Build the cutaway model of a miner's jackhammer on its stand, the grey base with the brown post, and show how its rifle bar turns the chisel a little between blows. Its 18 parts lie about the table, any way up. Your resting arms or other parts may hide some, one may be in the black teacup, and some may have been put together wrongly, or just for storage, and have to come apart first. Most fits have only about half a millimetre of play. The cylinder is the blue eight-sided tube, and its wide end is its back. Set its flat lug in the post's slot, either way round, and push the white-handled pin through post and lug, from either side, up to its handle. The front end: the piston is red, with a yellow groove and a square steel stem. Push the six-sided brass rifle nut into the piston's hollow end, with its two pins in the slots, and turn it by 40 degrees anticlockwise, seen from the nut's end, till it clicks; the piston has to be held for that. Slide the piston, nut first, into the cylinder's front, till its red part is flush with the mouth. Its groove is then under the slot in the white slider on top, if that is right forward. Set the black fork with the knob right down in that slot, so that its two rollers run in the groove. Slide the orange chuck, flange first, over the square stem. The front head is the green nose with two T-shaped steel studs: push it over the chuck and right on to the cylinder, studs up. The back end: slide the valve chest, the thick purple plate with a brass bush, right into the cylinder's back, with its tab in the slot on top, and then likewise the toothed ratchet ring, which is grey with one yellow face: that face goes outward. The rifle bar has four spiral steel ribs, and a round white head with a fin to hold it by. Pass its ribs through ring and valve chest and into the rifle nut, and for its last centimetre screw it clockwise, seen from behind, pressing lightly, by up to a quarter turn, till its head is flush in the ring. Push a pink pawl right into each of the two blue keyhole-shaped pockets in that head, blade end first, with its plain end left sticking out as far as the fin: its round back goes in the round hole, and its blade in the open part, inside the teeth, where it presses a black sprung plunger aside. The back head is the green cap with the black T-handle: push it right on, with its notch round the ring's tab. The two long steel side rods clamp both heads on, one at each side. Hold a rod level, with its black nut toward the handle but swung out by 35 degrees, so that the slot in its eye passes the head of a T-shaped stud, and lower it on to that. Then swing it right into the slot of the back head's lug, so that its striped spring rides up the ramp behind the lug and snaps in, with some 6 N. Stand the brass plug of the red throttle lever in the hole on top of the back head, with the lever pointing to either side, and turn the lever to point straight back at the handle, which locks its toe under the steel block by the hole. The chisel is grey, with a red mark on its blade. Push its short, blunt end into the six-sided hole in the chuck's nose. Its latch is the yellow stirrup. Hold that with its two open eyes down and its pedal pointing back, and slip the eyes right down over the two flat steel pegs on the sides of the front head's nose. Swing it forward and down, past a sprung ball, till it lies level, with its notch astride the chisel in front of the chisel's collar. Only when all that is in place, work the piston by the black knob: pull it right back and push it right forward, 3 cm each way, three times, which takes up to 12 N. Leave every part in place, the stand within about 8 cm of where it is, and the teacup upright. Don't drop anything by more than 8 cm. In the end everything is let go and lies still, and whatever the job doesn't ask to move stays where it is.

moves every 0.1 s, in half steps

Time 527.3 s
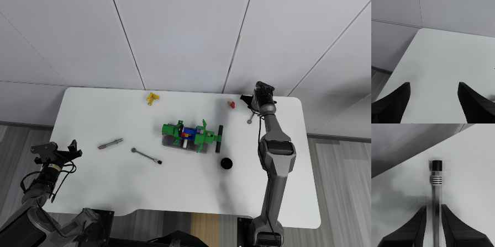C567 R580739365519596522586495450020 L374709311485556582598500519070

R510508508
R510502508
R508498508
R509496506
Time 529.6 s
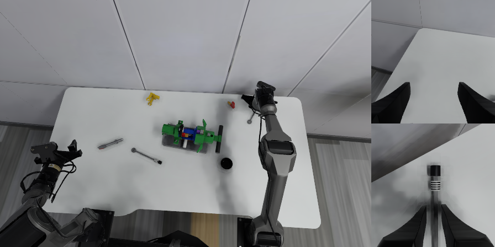C567 R581739366519595523586496449020 L374709311485556582598500519070

R500510500
R500514498
R500516498
R500518498
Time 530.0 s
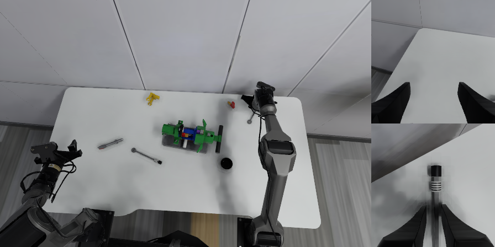C567 R581740366519595524586496449020 L374709311485556582598500519070

R500518498
R500518498
R499516496498500500480
R499514496498500500480
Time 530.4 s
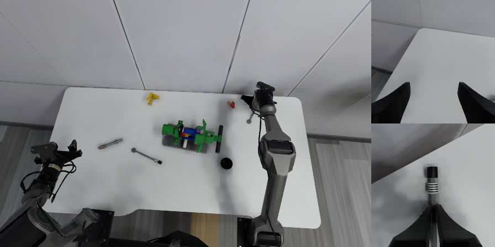C567 R581741367519595525586496449006 L374709311485556582598500519070

R499516494496500499494
R499514494496500499495
R499514494496500499495
R499514494496500501495
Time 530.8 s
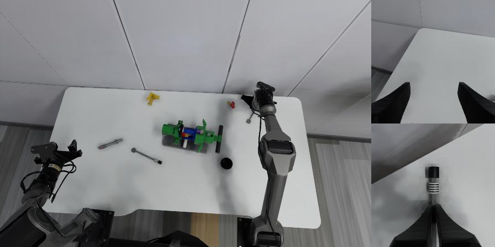C567 R581741367519595525586496449005 L374709311485556582598500519070

R499514494
R499514494
R499514494
R499514494
R500500500500500500495
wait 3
R498474491498502500495
R496444483496506501495
R488446452495526503495
R480448432499546504495
R475462421505562503495
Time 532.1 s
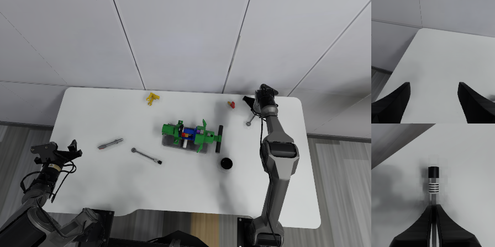C567 R581736358522596517576494436005 L374709311485556582598500519070

R470476415505564503495
R468482415508566502495
R470482415510566502495
R472480416510566500495
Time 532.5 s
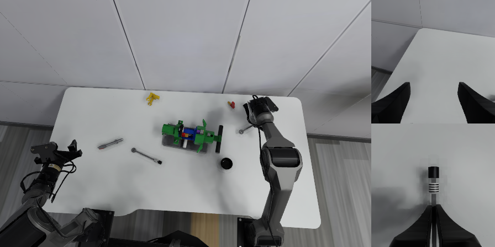C567 R576736342527596508547494412005 L374709311485556582598500519070

R474480416510566500495
R474484416510566500495
R474490414508566500495
R480512436508550500495
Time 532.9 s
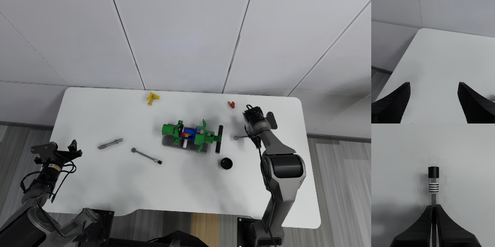C567 R573735329529596501515496401005 L374709311485556582598500519070

R485532458506534499495
R492524482506516499495
R495508497506506499495
R496500501
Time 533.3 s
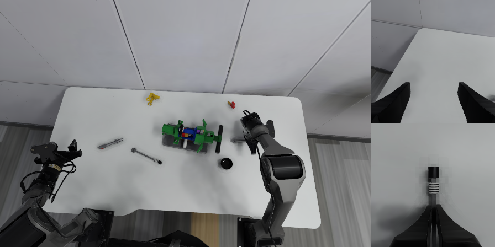C567 R572739324530596499500499400005 L374709311485556582598500519070

R496496501
R496496499
R496496499
R496496499
R496496499
R496496499
R496496499
R496496501
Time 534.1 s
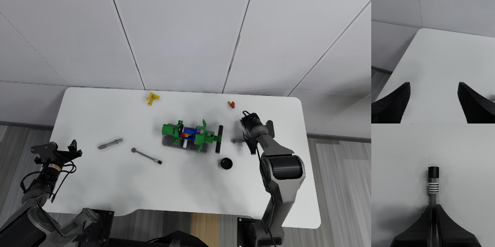C567 R571739324530595499500499400005 L374709311485556582598500519070

R498496502
R500496502
R500496500
R500496502
R500496500
R500496502
R500496502
R500496502
R500496502
R500496502
R500496500
R500496500
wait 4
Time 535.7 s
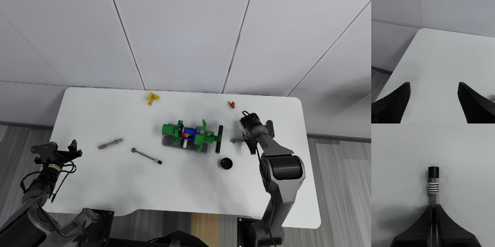C567 R571739324530595500501500400005 L374709311485556582598500519070

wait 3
R500506500498498502495
R500510500
R500512500
R500516500
R500518500
R500520498
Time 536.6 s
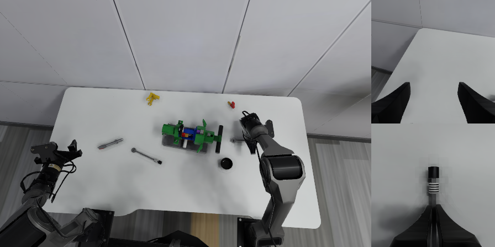C567 R571740324530596501501500400005 L374709311485556582598500519070

R501522496
R503522497
R503522497
R502522498
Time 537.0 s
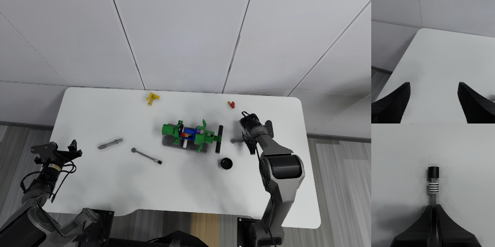C567 R571741324530596501502500400005 L374709311485556582598500519070

R500522498
R501520496
R500500500500500500495
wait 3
R500502502500500500524
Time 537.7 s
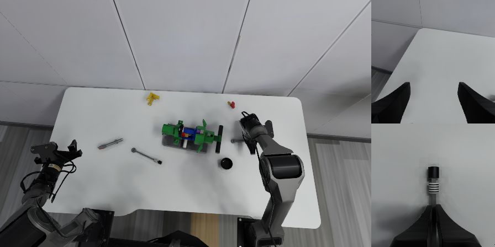C567 R571741324530595501502500400009 L374709311485556582598500519070

R500502502500500500524
R500502502500500500516
hold
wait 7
R487450503500492500500
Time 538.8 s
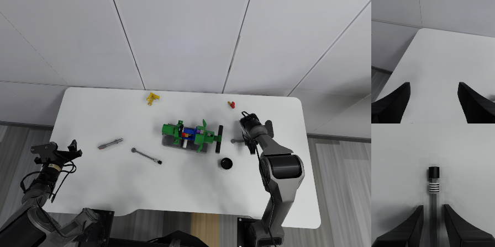C567 R571740325530595501502501400028 L374709311485556582598500519070

R474398506500484500500
R476366515502460498500
R481360520502442498500
R490374516499430496500
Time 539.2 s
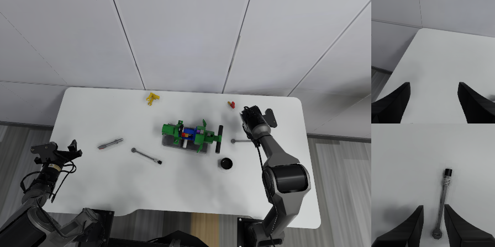C567 R568721329530595511524503403028 L374709311485556582598500519070

R493384511497426493500
R493396503494424490500
R494404499494424490500
R495416493492424490500
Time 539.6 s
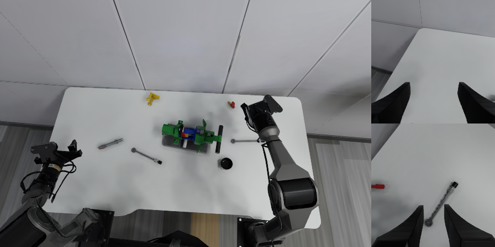C567 R567705331528594522563500422028 L374709311485556582598500519070

R498424489492424490500
R499434485490426488500
R502442482489426487500
R502454480489426487500
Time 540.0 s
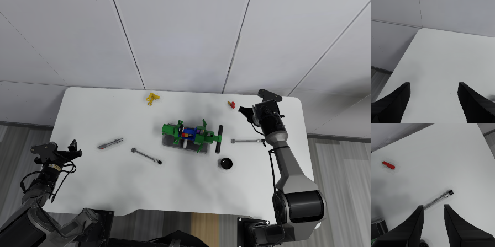C567 R567695330523593527589491456028 L374709311485556582598500519070

R502460480488426489500
R502472480488426489500
R500482480488426489500
R500494482488426489500
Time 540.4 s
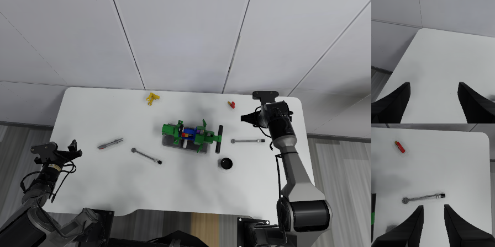C567 R568691328518594529598483497028 L374709311485556582598500519070

R498506483488426489500
R497518487488424489500
R494524492490424492500
R493532494492424492505
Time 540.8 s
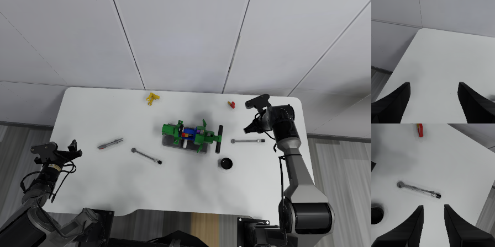C567 R568694326511596527589478539029 L374709311485556582598500519070

R493538496493424494505
R494550499493424494500
R494560499495424495500
R496572499495424495500
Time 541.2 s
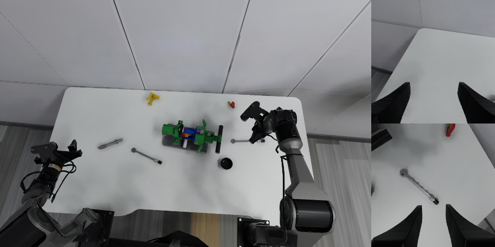C567 R568702325503596526563478574032 L374709311485556582598500519070

R497582497495424495500
R497590493495424495500
R498596491497424495500
R502604484497424493500
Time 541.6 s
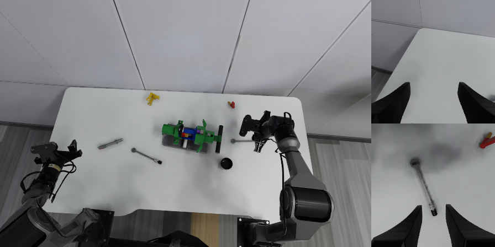C567 R568715324496597523530479593032 L374709311485556582598500519070

R504610480499426494500
R504576484501450496500
R502538492502476500500
R500510500
